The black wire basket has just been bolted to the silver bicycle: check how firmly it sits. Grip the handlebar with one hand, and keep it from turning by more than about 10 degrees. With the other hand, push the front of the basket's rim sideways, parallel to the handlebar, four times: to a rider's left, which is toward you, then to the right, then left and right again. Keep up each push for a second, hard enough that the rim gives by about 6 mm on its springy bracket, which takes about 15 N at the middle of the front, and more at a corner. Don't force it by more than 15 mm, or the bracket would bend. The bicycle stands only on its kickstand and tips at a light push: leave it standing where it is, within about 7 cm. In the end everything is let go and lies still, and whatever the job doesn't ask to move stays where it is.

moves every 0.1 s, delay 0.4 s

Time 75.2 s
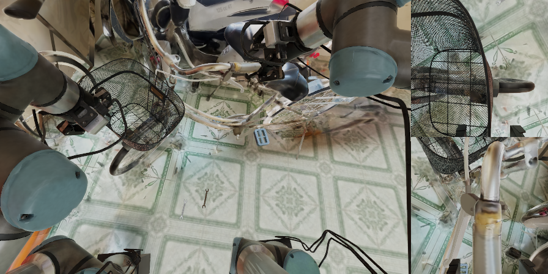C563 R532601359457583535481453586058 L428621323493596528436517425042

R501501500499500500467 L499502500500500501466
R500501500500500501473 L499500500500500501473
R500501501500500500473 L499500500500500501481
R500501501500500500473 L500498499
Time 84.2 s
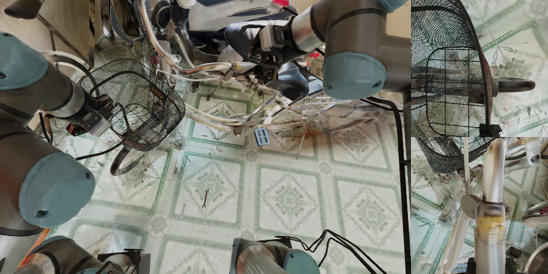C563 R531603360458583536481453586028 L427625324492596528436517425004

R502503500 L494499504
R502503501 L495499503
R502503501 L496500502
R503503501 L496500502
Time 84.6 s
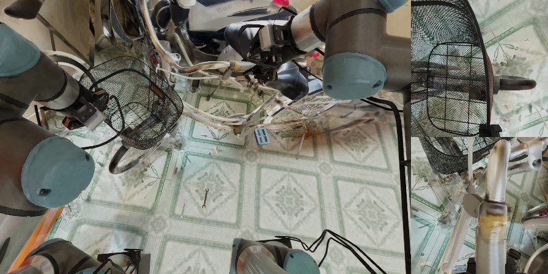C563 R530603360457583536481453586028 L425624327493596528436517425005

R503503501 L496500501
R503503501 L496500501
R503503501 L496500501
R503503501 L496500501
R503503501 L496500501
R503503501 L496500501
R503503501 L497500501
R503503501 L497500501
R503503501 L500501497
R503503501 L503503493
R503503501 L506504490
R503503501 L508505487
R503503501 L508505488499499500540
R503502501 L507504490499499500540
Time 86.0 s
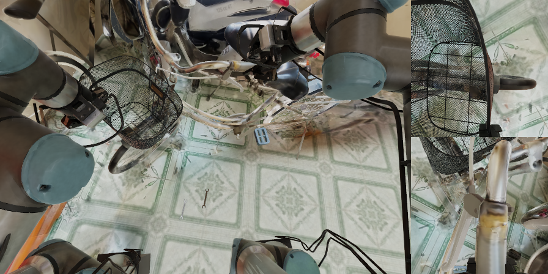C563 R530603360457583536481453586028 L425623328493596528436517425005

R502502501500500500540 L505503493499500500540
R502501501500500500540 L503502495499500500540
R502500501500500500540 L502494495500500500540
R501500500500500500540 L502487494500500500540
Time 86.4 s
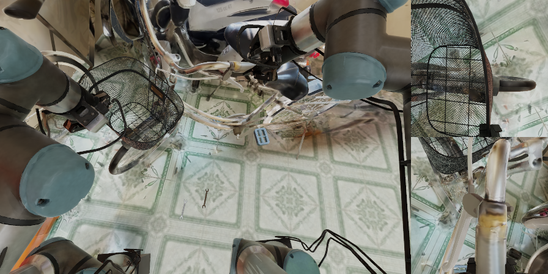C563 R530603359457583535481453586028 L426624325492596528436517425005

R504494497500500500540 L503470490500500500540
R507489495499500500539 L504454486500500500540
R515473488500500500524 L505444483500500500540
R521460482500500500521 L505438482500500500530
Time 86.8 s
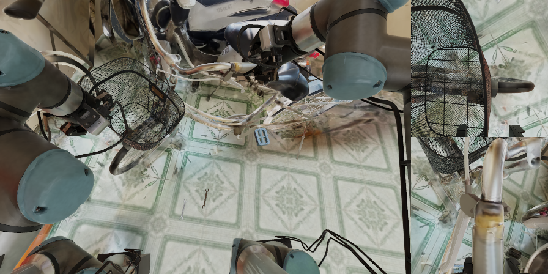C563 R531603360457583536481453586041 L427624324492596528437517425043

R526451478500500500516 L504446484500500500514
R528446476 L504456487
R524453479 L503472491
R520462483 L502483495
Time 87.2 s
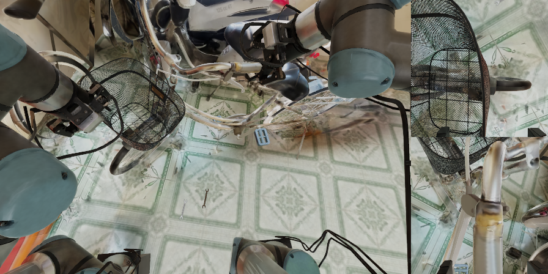C563 R532600358457583535481454586078 L428615321492596528437517425079

R513475488 L501492498
R508485493 L501496499
R505492496
R502496498
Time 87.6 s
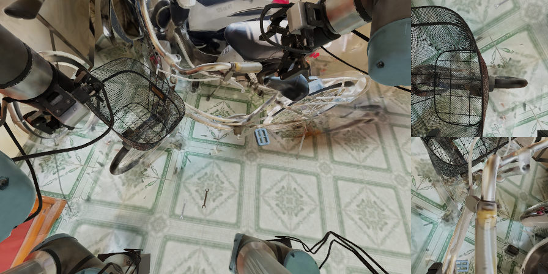C563 R538590354457583535481453586088 L429604318492596528437517425088

R501498499
hold
hold
hold
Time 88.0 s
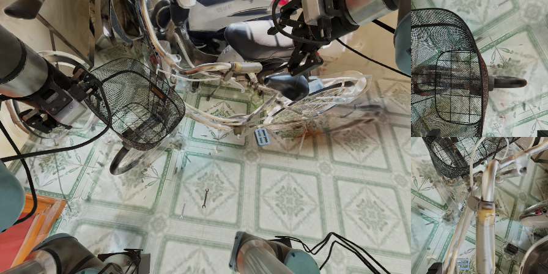C563 R541584351457583535481453586088 L429602317492596528437517425088

hold
hold
hold
hold
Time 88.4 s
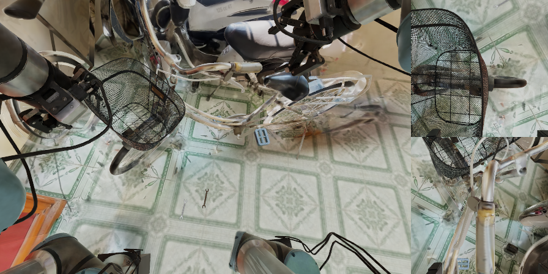C563 R541583351457583535481453586088 L429602317492596528437517425088

hold
hold
hold
hold
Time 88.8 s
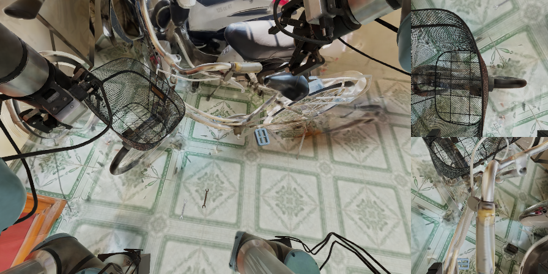C563 R541583351457583535481453586088 L429602317492596528437517425088

hold
hold
hold
hold
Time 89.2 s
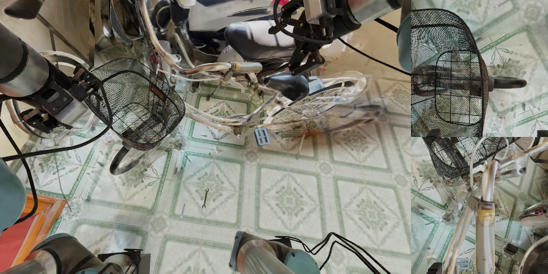C563 R541583351458583536481453586088 L429602317492596528437517425088

done
